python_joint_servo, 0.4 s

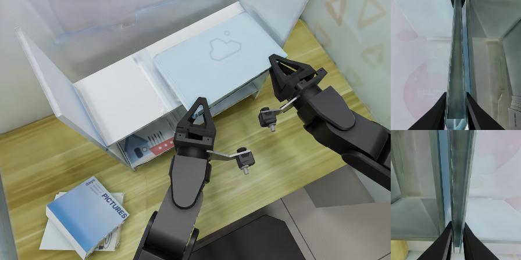R joints -13 33 30 -97 55 3 20, 513 -220 261, 99 15 -2, 2 1 100, 13. L joints 22 -13 -46 95 -64 -12 -13, 485 -43 266, 82 -57 -3, -3 1 -100, 24. Camera 310 53 704, 30 -14 -94, -43 -90 0
right.servo_j([-0.228, 0.579, 0.525, -1.698, 0.960, 0.057, 0.353])
right.gripper.move(0.013)
left.servo_j([0.385, -0.232, -0.811, 1.657, -1.112, -0.210, -0.226])
left.gripper.move(0.024)

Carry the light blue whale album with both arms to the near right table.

right.servo_j([-0.224, 0.585, 0.522, -1.717, 0.962, 0.046, 0.340])
right.gripper.move(0.000)
left.servo_j([0.381, -0.247, -0.813, 1.686, -1.117, -0.198, -0.224])
left.gripper.move(0.000)
